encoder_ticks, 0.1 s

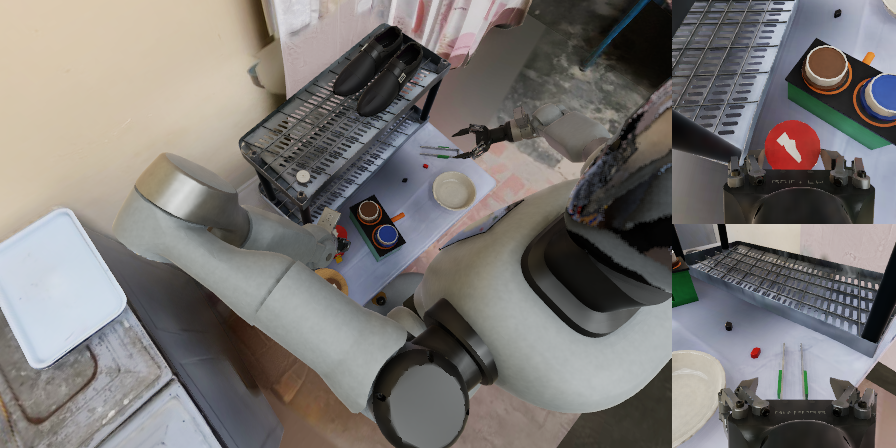R joints -69 42 24 42 23 28 -66, 359 -488 50, 55 60 -58, 74 -68 0, 86. L joints 148 70 -48 -113 -100 -4 -17, 333 68 124, 19 -37 -91, -90 -43 -1, 67. Camera 88 256 1091, 27 -21 -94, -62 -79 0
1259,2523,2321,2525,2312,2363,1301,86,3729,2848,1498,763,910,1998,1851,67

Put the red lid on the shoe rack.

1259,2523,2321,2525,2312,2363,1301,86,3716,2834,1480,742,907,2019,1835,56
